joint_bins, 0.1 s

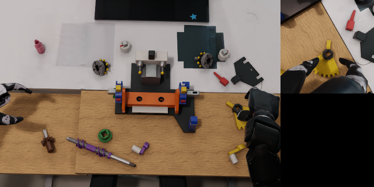R joints -33 -23 10 -4 -74 32 65, 502 -266 61, 17 28 -95, 90 -44 3, 39, tips 11 90 163, 11 149 178, -5 101 117, -19 108 113, -38 117 111. L joints -33 84 -49 -5 -43 -11 -11, 400 315 183, -7 -82 -57, 98 -17 13, 60, tips 9 92 160, 11 172 162, 26 112 111, 34 109 111, 57 108 108. Camera 119 -9 1117, 35 3 -94, 10 -100 0

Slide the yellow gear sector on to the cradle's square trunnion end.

129 130 129 132 130 127 119 179 128 128 128 128 128 128 128 128 128 128 128 128 128 128 128 128 128 128 128 128 128 128 255 128 128 128 128 128 128 128 128 128 128 128 128 128 128 128
